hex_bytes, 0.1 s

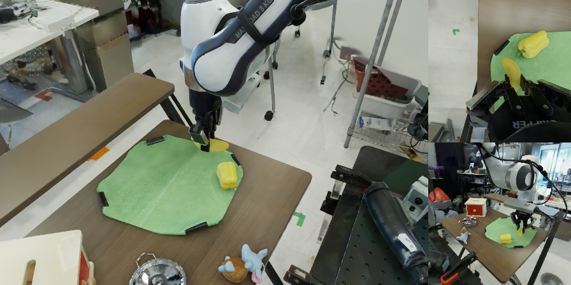R -15 557 663, 2 100 0, -39 1 -92, 27. Camera 620, 0 64 77, 100 0 0

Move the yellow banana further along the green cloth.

7F17FF8427FC8047E5FFF
